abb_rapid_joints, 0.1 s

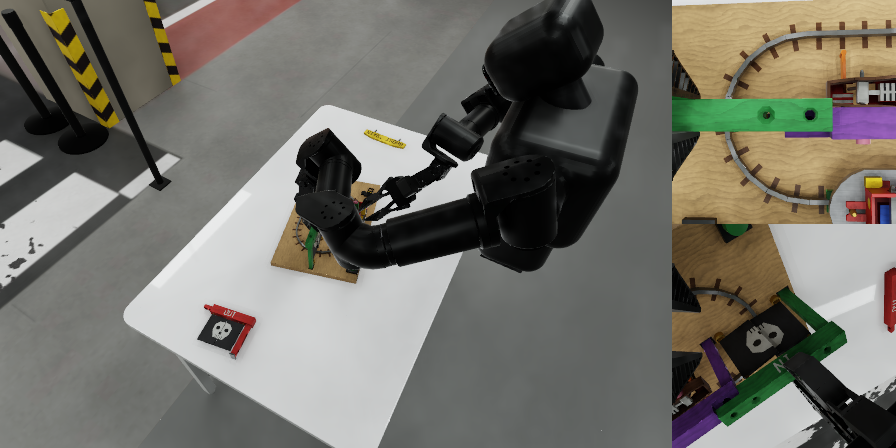R joints -32 -41 72 -136 -29 67 -24, 364 26 169, 61 47 -64, 79 -36 49, 26. L joints -71 32 -87 -95 19 76 -48, 475 122 144, 3 -5 -100, -97 -26 -2, 20. Camera 49 745 1082, 31 -55 -78, -87 -50 0
T_ROB_R: MoveAbsJ [-32.1,-40.9,71.8,-135.7,-28.9,66.9,-24.4], vmax, fine, tool0;
T_ROB_R: g_MoveTo 26.5;
T_ROB_L: MoveAbsJ [-70.6,31.6,-87.2,-94.9,18.6,76.2,-48.0], vmax, fine, tool0;
T_ROB_L: g_MoveTo 20.2;

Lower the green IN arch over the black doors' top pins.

T_ROB_R: g_MoveTo 26.8;
T_ROB_L: MoveAbsJ [-70.0,31.9,-87.0,-94.5,18.4,75.5,-47.5], vmax, fine, tool0;
T_ROB_L: g_MoveTo 0.0;
